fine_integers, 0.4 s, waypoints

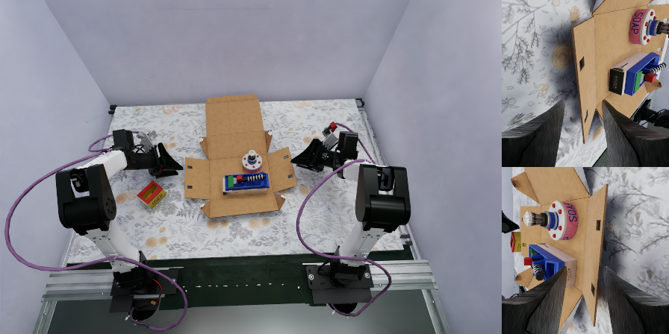R 392 -210 77, 56 70 -44, 12 -60 -79, 39. L 377 235 68, 39 -71 -58, 0 -64 77, 39. Camera -144 -28 913, 53 -1 -85, -3 -100 -1
39191,-21019,7738,-20961,2005,-7249,3912,37697,23456,6801,22225,2109,4525,3948

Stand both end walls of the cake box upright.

41057,-22537,6285,-20764,2512,-8391,4000,38557,24098,5589,21834,2164,4512,4000
